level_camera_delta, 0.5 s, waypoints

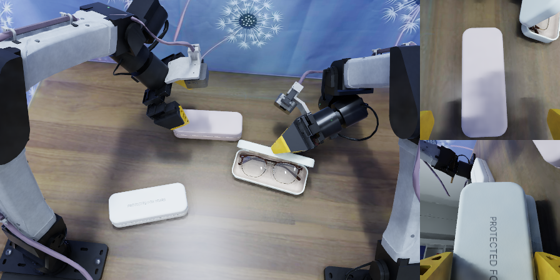R 139 640 354, -88 29 -37, 12 89 44, 64. L -49 597 442, 58 81 -7, -8 -2 -100, 90. Camera 709, 0 86 51, 100 0 0

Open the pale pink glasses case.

R499499500501499499489 L496504507501499502501
